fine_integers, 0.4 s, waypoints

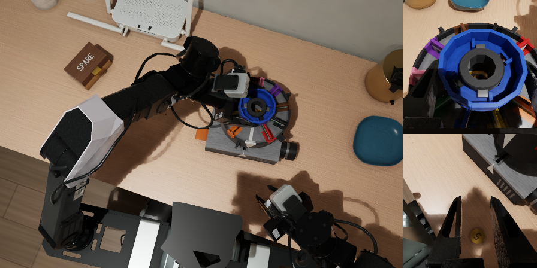R 169 -104 161, 49 62 -61, 78 -63 -1, 27. L 351 -44 179, 4 -91 -41, -100 -4 -1, 79. Camera 99 21 929, 22 5 -98, 21 -98 0
16916,-10363,16138,-22703,-10811,-11143,2748,35102,-4398,17878,15453,-14986,10041,7907

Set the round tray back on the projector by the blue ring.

16915,-10359,16142,-22705,-10797,-11150,2752,35076,-4367,15053,15503,-14985,9960,3795
